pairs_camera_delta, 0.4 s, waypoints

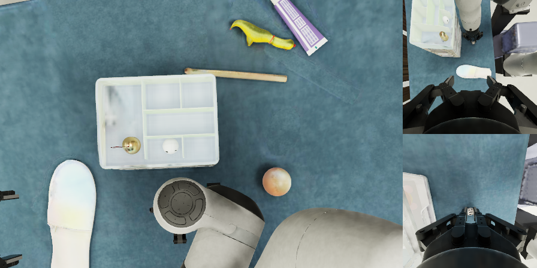R -50 171 958, -7 21 97, 5 98 -21, 15. L -289 143 678, 26 6 96, 9 99 -9, 85. Camera 998, 0 -9 -100

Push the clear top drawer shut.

R: position x=-6 y=-1 z=-2 rotation rx=+0.3 ry=-0.6 rz=+0.1 grip=-15 | L: position x=+0 y=+0 z=+0 rotation rx=+0.0 ry=+0.1 rz=+0.1
